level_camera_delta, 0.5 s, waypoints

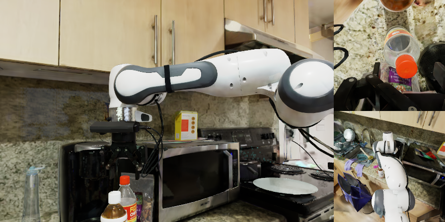R -131 174 672, 2 100 2, -98 1 18, 79. Camera 390, 0 -5 100, 100 1 0

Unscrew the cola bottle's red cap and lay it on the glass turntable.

R501501498499500500501
